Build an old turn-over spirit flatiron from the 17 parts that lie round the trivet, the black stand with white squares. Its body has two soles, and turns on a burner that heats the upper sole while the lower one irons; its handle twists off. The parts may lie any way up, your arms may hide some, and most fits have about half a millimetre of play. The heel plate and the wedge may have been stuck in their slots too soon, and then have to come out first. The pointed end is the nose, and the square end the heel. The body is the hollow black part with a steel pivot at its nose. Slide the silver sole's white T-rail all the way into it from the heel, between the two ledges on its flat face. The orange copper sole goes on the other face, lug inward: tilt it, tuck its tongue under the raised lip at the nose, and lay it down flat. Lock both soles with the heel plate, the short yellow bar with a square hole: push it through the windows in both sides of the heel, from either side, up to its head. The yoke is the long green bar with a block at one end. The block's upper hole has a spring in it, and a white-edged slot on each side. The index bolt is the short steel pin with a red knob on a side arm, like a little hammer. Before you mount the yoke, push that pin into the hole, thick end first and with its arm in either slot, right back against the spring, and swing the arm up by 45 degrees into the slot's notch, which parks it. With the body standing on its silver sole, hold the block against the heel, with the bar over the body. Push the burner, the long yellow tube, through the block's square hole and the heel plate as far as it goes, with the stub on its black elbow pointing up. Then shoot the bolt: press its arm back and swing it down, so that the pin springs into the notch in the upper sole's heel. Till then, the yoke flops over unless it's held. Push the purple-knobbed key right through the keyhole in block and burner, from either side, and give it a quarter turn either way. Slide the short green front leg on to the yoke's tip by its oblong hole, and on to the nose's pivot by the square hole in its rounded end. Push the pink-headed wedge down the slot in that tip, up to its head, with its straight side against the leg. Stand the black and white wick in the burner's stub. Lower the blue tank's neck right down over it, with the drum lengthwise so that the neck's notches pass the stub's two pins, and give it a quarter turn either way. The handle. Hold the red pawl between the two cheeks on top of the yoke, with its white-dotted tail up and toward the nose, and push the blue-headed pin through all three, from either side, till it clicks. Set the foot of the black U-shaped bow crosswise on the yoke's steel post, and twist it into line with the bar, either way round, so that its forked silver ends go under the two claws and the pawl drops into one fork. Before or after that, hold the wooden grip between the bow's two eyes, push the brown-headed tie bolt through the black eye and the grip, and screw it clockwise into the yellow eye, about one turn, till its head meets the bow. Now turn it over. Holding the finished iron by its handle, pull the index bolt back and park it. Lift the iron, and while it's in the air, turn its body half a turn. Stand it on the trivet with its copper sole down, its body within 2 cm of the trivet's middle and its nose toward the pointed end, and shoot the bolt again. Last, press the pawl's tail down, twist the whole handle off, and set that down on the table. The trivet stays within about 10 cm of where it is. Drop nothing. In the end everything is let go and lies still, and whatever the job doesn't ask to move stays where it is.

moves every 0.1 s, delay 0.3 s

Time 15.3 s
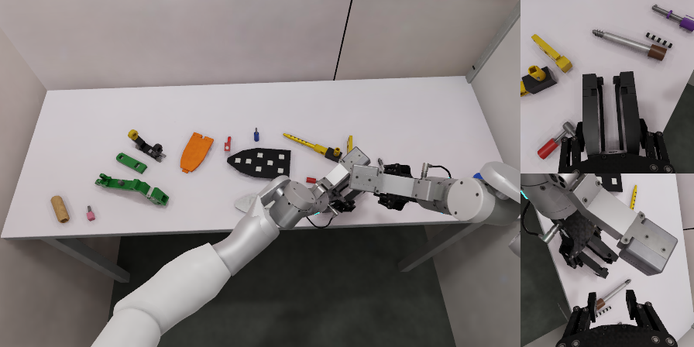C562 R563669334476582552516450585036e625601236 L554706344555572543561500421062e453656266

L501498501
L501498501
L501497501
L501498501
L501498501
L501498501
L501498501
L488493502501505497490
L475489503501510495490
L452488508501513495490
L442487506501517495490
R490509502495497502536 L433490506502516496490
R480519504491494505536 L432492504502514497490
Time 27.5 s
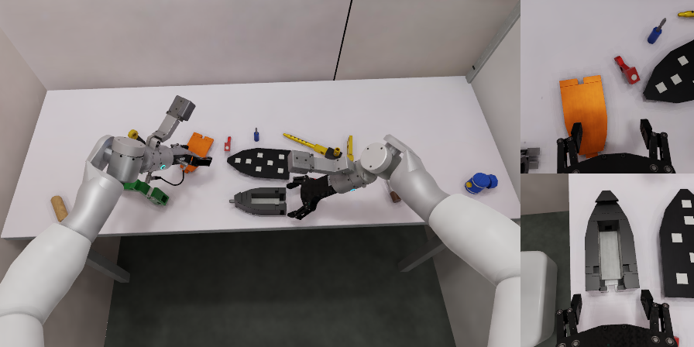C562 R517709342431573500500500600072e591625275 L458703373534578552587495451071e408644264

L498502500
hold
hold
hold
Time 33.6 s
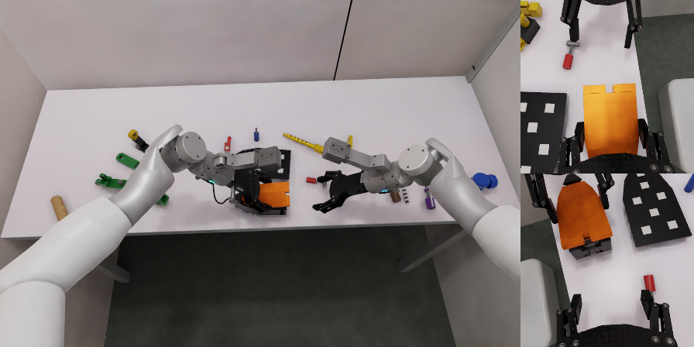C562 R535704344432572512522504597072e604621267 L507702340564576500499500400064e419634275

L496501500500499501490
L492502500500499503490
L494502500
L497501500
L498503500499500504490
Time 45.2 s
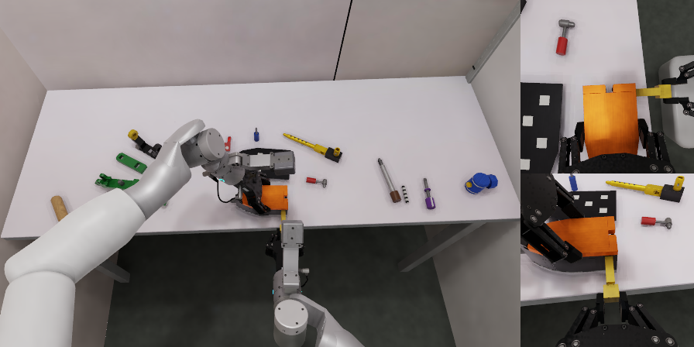C562 R514712322501550586600500499017e585673229 L506705340549587500499501400064e424630279

R500500513
R500500517
R500500518e492503500
R500500515e491504498
R500501511
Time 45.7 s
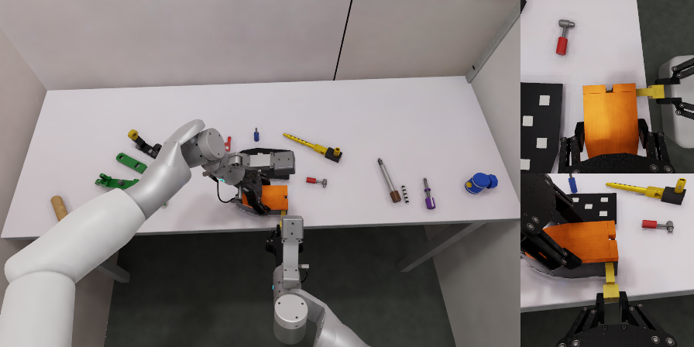C562 R514712326501550586600500499017e584674230 L506705340549587500499501400064e424630279

R500501506
R500500502
hold
hold
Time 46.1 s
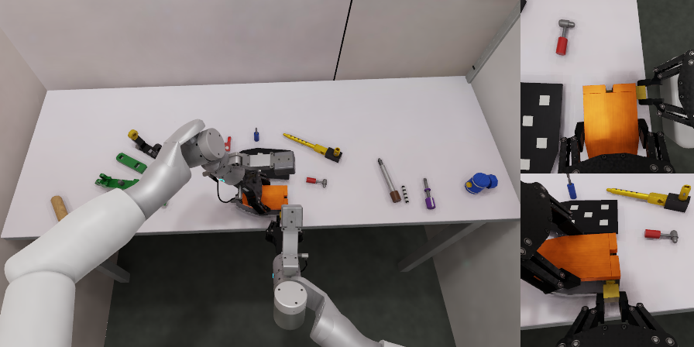C562 R514712331501550587600500499017e581674231 L506705340549587500499501400064e424630279

R500501500500500500514
R500500500500500500512
R500500500500500500509
hold
hold
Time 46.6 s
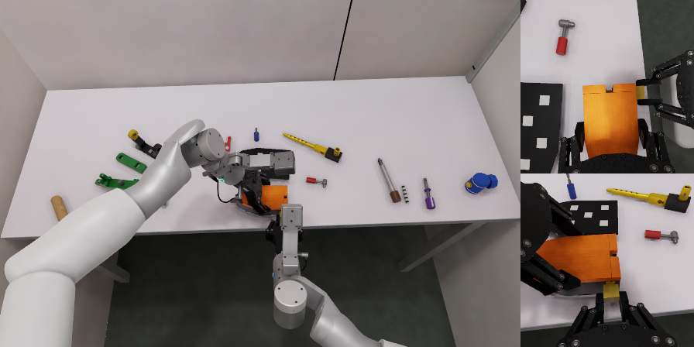C562 R515712331501550586600500499023e581674231 L506705340549587500499501400064e424630279

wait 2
R500494490
R500488480
R505479486504493501520
R511472497509486502520e540484487
R523469517512482499512e551472495
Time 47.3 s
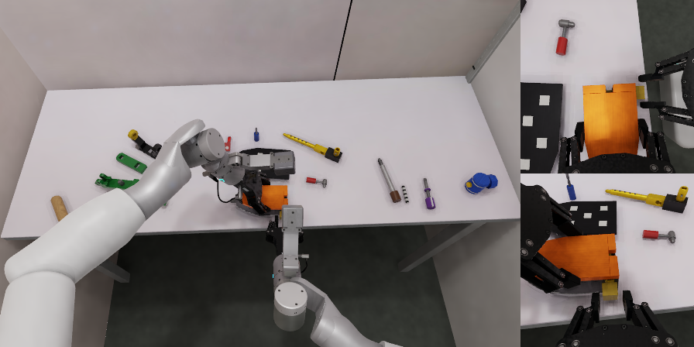C562 R515710329501550587600500499028e583674230 L506705340549587500499501400064e424630279

R527470530513479497500
R532477547514479490500
R532488554513480484500
R532499559509483480500
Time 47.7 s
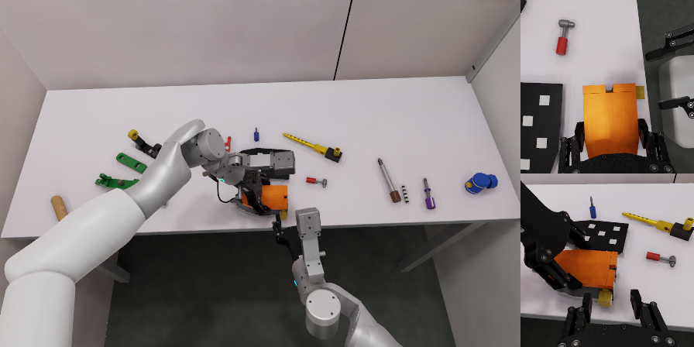C562 R518699331479539590598500522047e597666228 L506705340549587500499501400064e424630279

R529506560506486478500
R529508559500488482500
R529509557495488486500
R533504550491489489500
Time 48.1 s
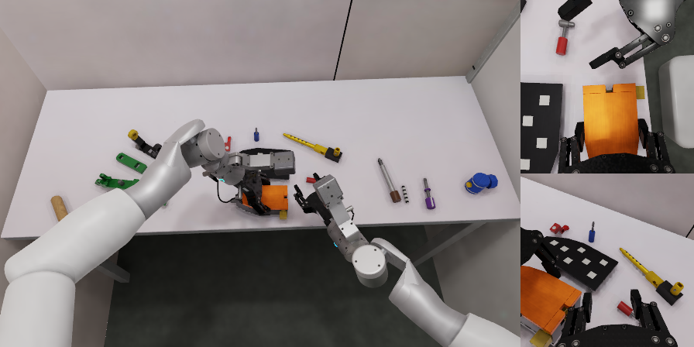C562 R529696352461533586584474548047e608654238 L506705340549587500499501400064e424630279

R535501541488491491500
R537499527483493494500e489480530
R536501515479495497500
R530503507479500501500
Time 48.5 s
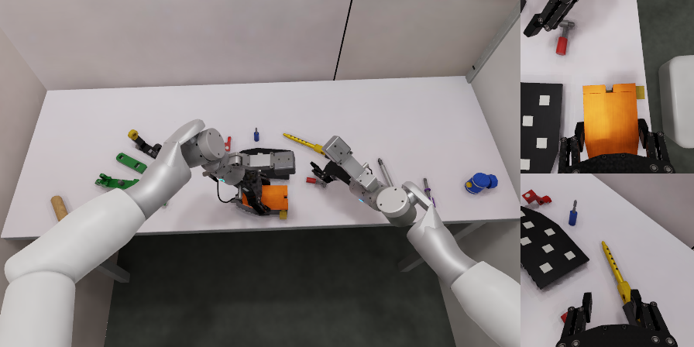C562 R540700371453550573567466566047e605646252 L506705340549587500499501400064e424630279

R524507501480503503500
R514509498485503504500
R510508499490504503500
R504505499495502501500
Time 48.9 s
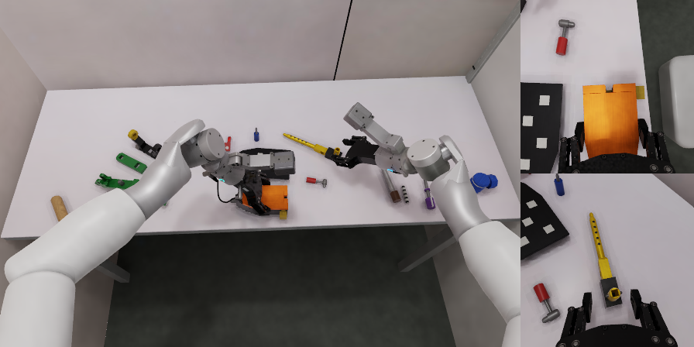C562 R553703375449569551562488578047e600639263 L506705340549587500499501400064e424630279

R501502500
hold
hold
hold
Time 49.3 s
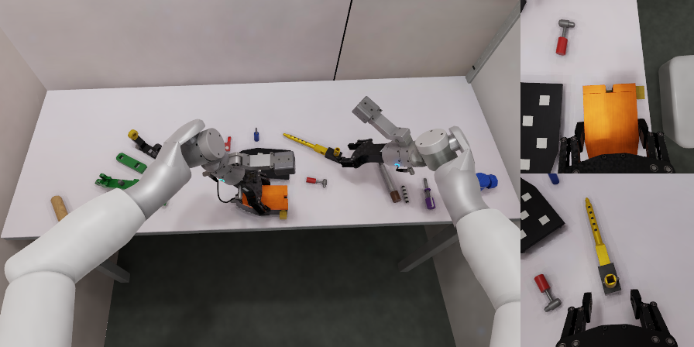C562 R556705374449573544565500576047e596637268 L506705340549587500499501400064e424630279

R496507503
R491514507
R488516508
R489515509
R492513508
R494511506
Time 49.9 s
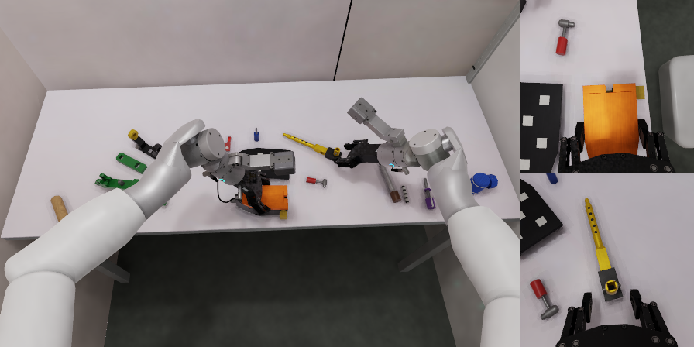C562 R554709376449573544565500576047e592638270 L506705340549587500499501400064e424630279

R498505503499501500460
R499501501499501500460
R501500500500500500466
R500500500500500500477
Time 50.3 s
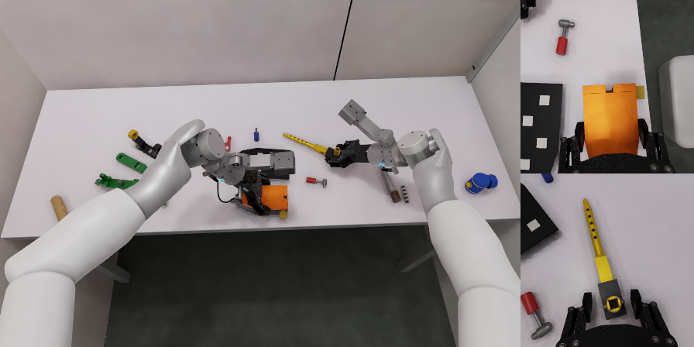C562 R550714379449574544565500576041e584638274 L506705340549587500499501400064e424630279

R500500500500500500477
R500500500500500501477
hold
hold
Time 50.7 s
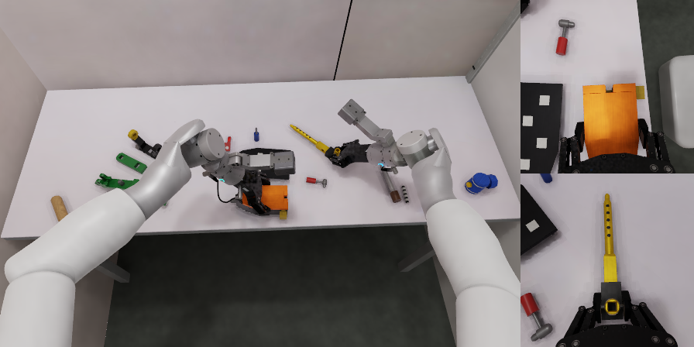C562 R550714379449574544565500576024e583638274 L506705340549587500499501400064e424630279

hold
hold
R500491500
R500481500
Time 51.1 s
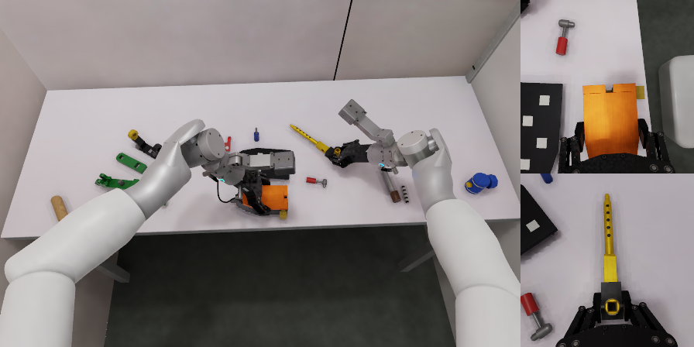C562 R550714379448573544565500576024e583638274 L506705340549587500499501400064e424630279

R500479501
R499481502
R499489501
R500495502
hold
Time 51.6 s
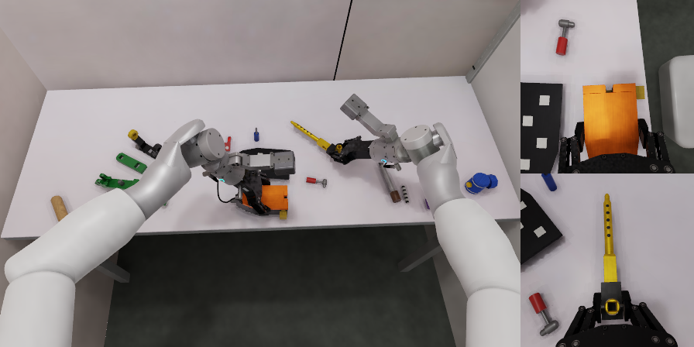C562 R550708379448574543565501576024e587637273 L506705340549587500499501400064e424630279

hold
R499498500
R499498500
hold
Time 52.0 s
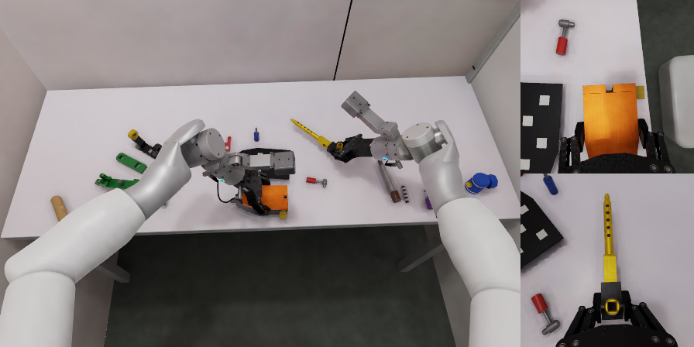C562 R551707379448574544565501576024e588636273 L506705340549587500499501400064e424630279

hold
hold
hold
hold
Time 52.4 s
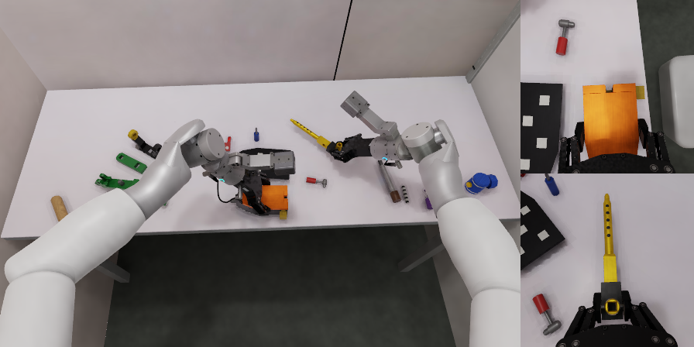C562 R550706379448573544565501576024e589637272 L506705340549587500499501400064e424630279

hold
R507500498500508501490
R515500496499515502490
R519502490499518500490
R519502489499519497490
R510508490499511498490
R503513494500504499490
R501510497
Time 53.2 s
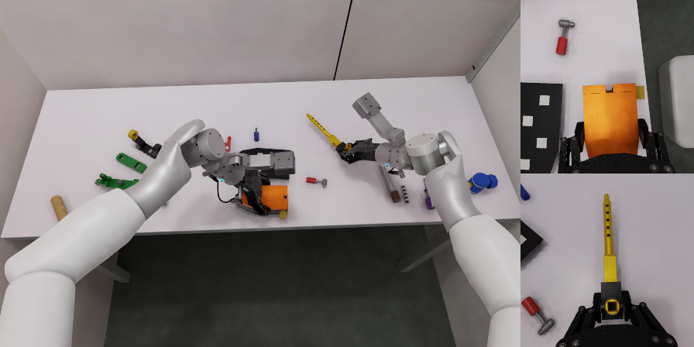C562 R558707377460574554581501558024e596641265 L506705340549587500499501400064e424630279

R498503499
R498499501
R498499501
hold
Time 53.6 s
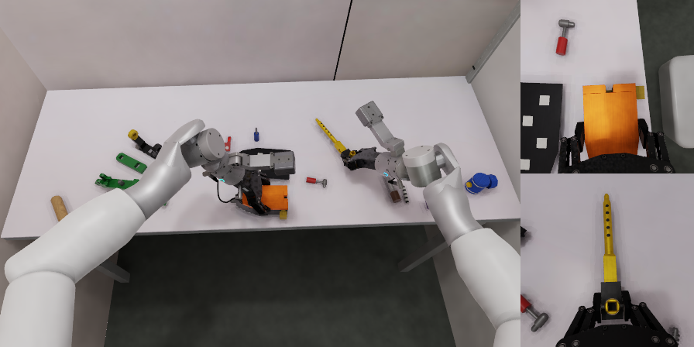C562 R560710375466575556585500552024e598644261 L506705340549587500499501400064e424630279

hold
hold
hold
hold
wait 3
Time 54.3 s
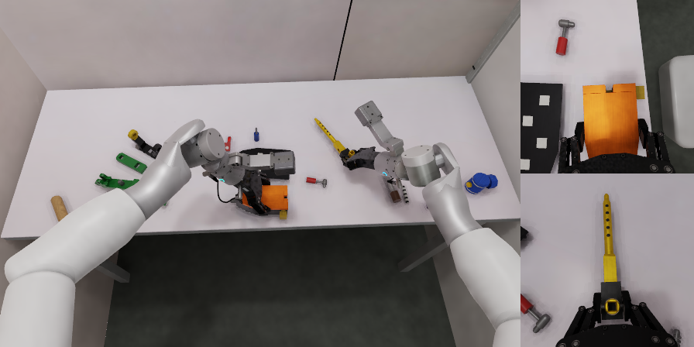C562 R560710375466575556585500552024e598644261 L506705340549587500499501400064e424630279

R500505500
R500510500
R500513498500501500490
R500514497
R500509498
R501504499
R501502499
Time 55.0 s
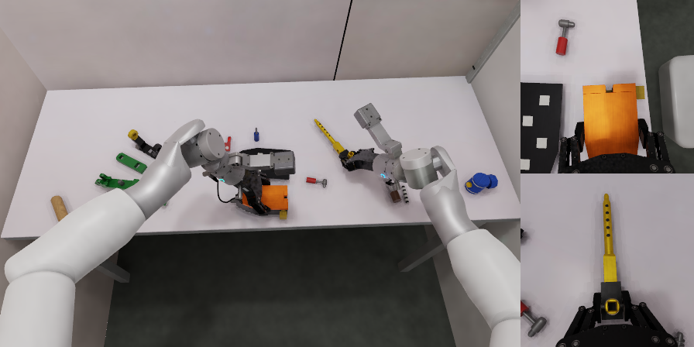C562 R559713376466574557586499552024e597645261 L506705340549587500499501400064e424630279

R501502499
R501503499
R501503498
R501503498
R501502498
R501502498
R501503498
R501503498
R501502498
R501502498
R501503498499500500514 L499501499500500500514
R501503498499500500511 L499501499500500500509
R501502499499500500509 L499501499500500500507
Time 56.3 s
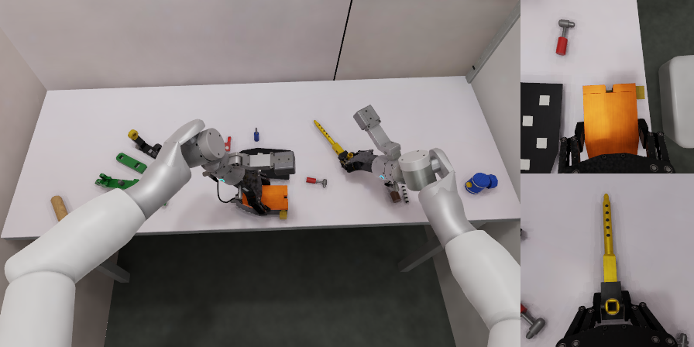C562 R559714376466574557586500552024e597645261 L506705340549587500499501400064e424630279

R500502499 L500497502
R500502499 L501496502
R500502498 L501496502
R501502498 L501496502
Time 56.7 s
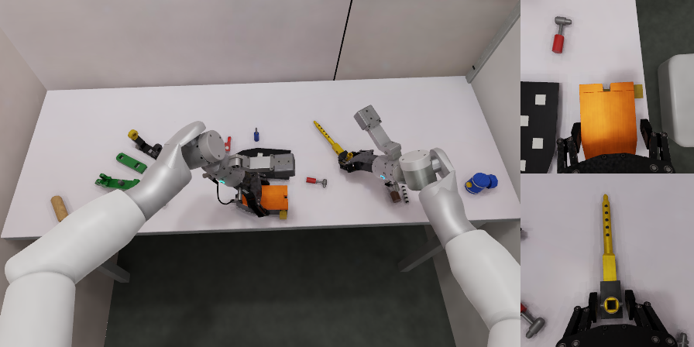C562 R559714376465574557586500552034e597645261 L505706340549587500499500400071e424631278

R501502498 L501496502
R500502499 L501496502
R504491492 L495486502
R508480486 L488477501
R510478487 L478476500500496496482
R507482489 L473479498500492492482
R503492493 L459489494497483487489
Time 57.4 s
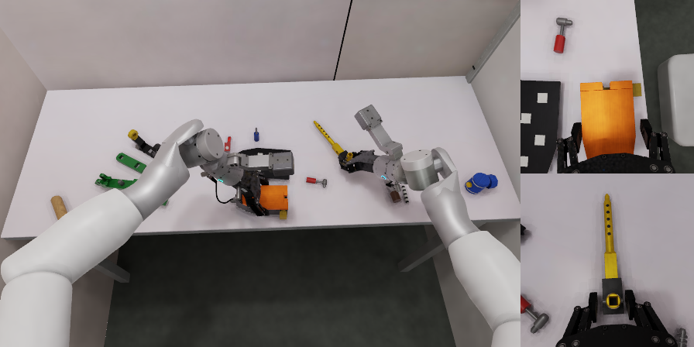C562 R560711374465575557586501552034e599645260 L504703340549587500499500400071e421630278

R501499497 L451494488494477481500
R500502498 L441500482490473482500
R500502498 L440501479488471483500
R500502499 L440501480489471487500
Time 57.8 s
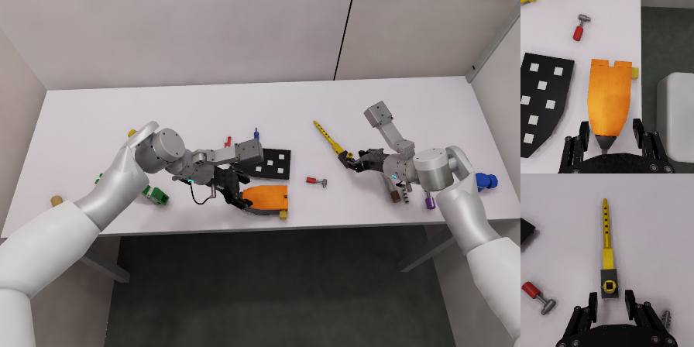C562 R562705371465574557586500552034e604643256 L491695339561579508517496402054e405631269

R501501499 L438504480489471491500
R501501498 L438504483491472494500
R501502499 L437506486491472497500
R501502499 L440509496493472499500
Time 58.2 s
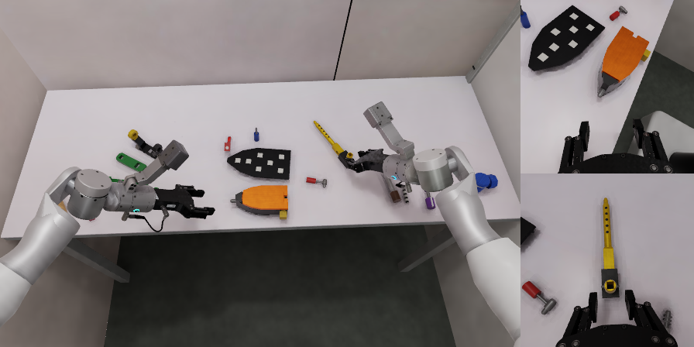C562 R562705371465574557586500552034e604643256 L467694333571566525553474419054e385634246

R500502499 L443512506495473500500
L456512513498478500500
R500501499 L467512519500483500500
R501501499 L479509518501489499500e503511500
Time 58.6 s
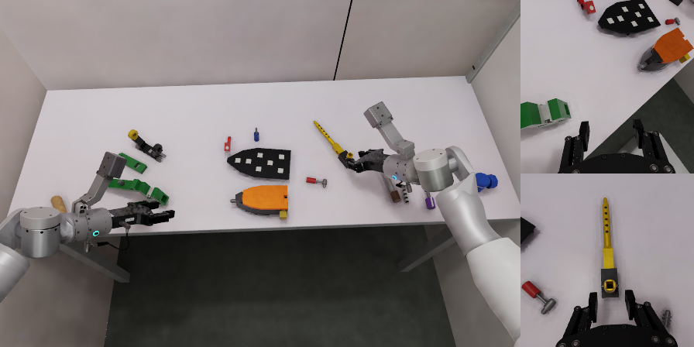C562 R563705371465575557586500552034e604643256 L441696331559566546579463452054e376628229

R501501499 L487506515502493499500e503511501
R500502498 L494503508501496500500
R500502498 L497501502
R501502499
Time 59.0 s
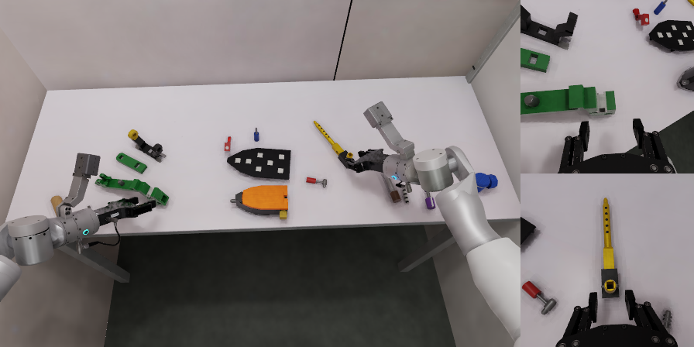C562 R562705371465574557586500552034e604643256 L429700338548566558588463470054e376628227

R501501499
R501501499
hold
R501501499
R501502499
R501501499
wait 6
L504506506501500499500
L508511512
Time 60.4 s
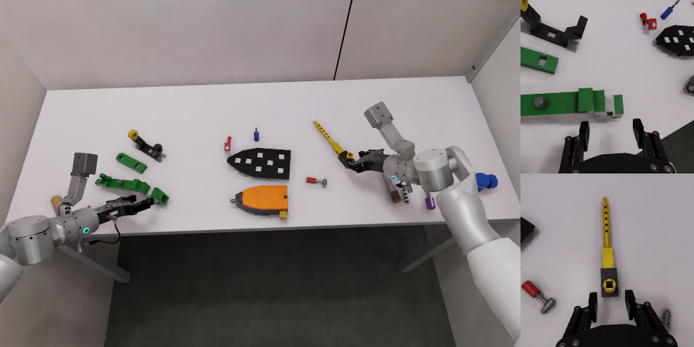C562 R563705371466575557586500552034e604643256 L428701339547566559588463472054e377630227

L510514514
L509512514500499499500
L507511512
L505509510
L502505506501500500460
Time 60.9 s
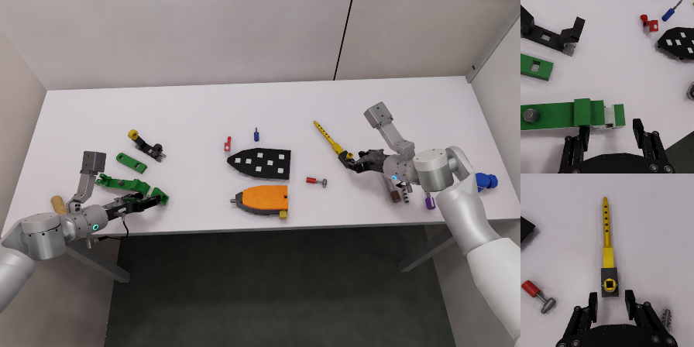C562 R563705370466575557586500552034e604643256 L431705343548565560588462471054e379634230

L500502502500500500460
L499501500500500501460
L500501500500500501463
L500501500500500500463
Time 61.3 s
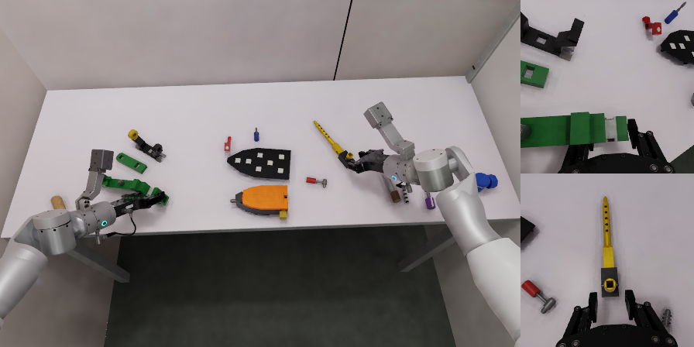C562 R563705370466575557586500552034e604643256 L433708346548564560588461472039e381637233

L500501500500500500463
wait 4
L499491500
L499482500
L500478502
L501480503
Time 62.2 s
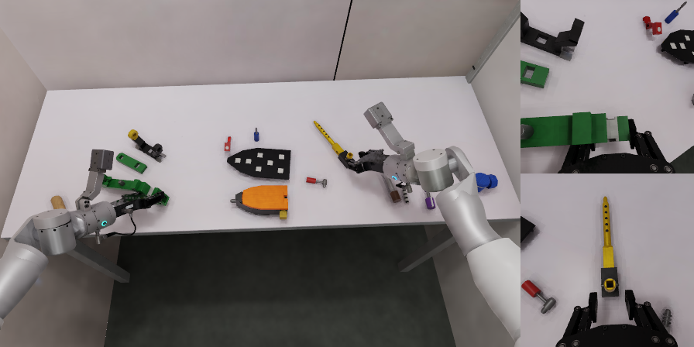C562 R563705370465575557586500552034e604643256 L433707346548564560588461472038e381637233

L501488502
L500493502
L500497501
L501497501
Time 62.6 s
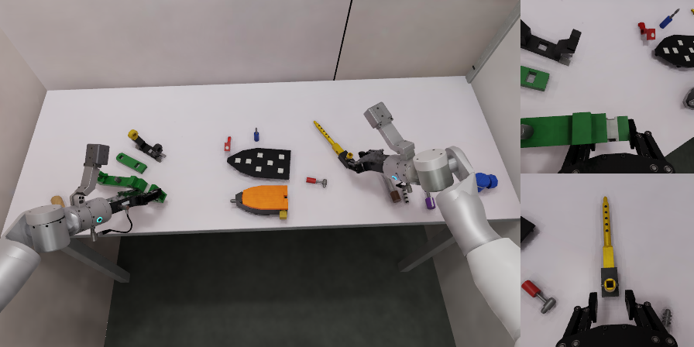C562 R563705370465575557586500552034e604643256 L433702346547565560588462472038e380635232

L501497501
L501497501
L500497501
L500497501
L500498501
L500498501
L500498501
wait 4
L509501507503494502490
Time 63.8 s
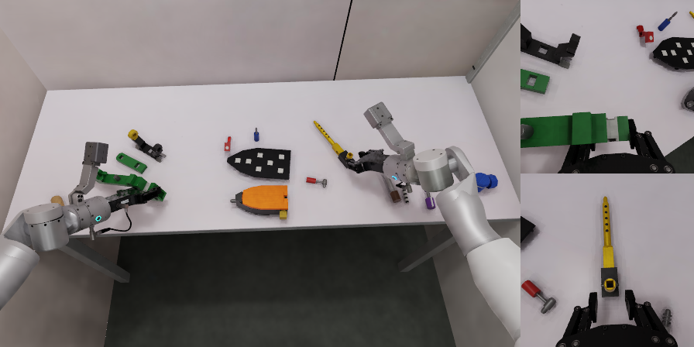C562 R563705370465575557586500552034e604643256 L433700346547564560588462472038e380635232

L518502513506488503490
L530503511505485501490
L529503511504481500490
L529501510503478498490
L529500508501477496490
L529499505499477495490
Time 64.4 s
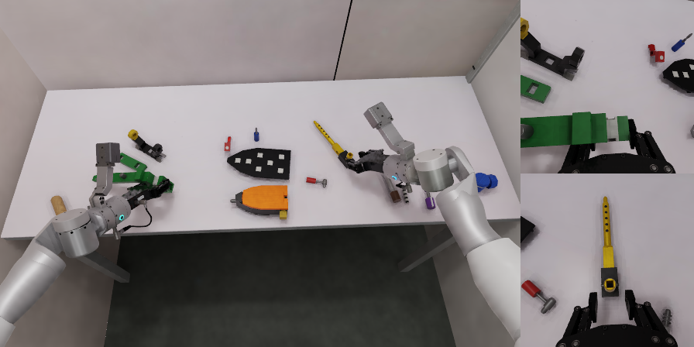C562 R563705370465575557586500552034e604643256 L438701352531561573594467488038e383641234

L528497504497476495490
L525498502497478495490
L522498503497481496490
L513508501497488498490
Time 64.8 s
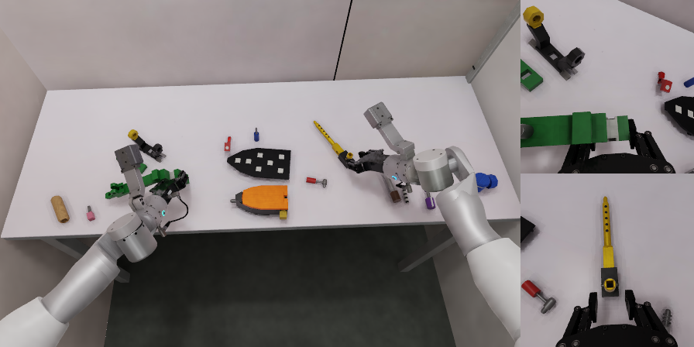C562 R563705370465575557586500552034e604643256 L447701355505560580591464522038e394653239

L509513501499494499490
L501511499499497500490
L501506499
L500503499
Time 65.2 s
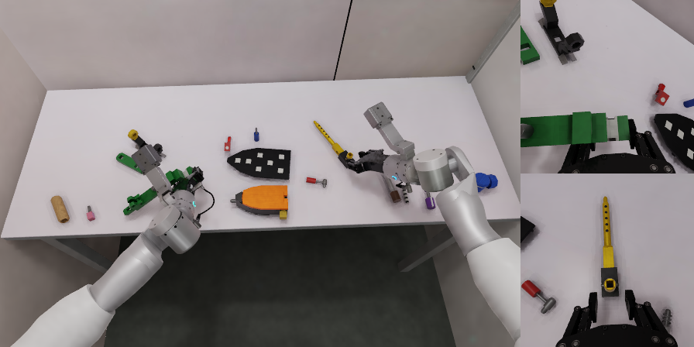C562 R563705370465575557586500552034e604643256 L454701356490563577581461543038e407661246

L500502499e503504497
hold
L500502499
L500502499
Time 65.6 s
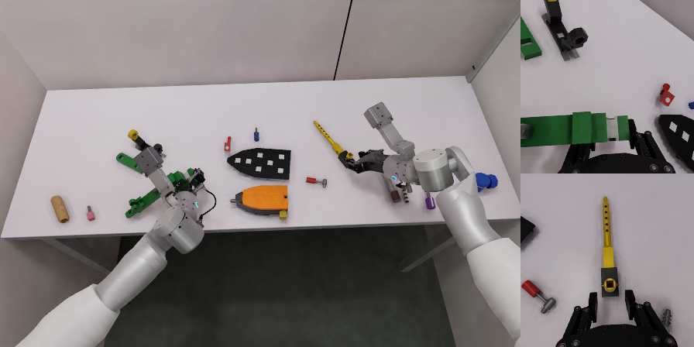C562 R563705370465575557586500552034e604643256 L454703356488563576581461545038e408662246

L500502499
L501502499
L501502499
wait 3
L500506499
L500511499
L500513499
L500512499
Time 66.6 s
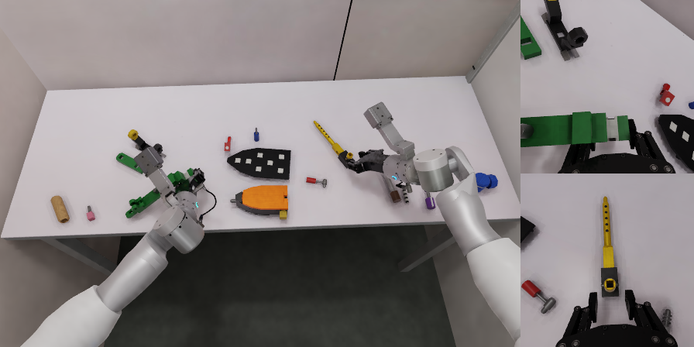C562 R563705370465575557586500552034e604643256 L454703356488564576580461545038e409663245

L500507499
L500503499
hold
hold
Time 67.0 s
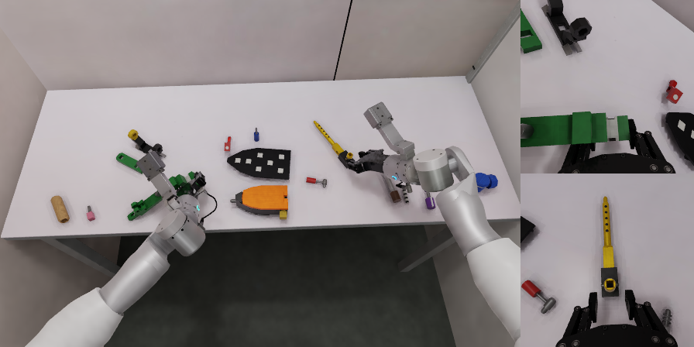C562 R563705370465575557586500552034e604643256 L454707356488564576581461545038e410663245

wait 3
L501501499500500500514
L500501500500500500510
L500501500500500500508
L500498501
L500497501
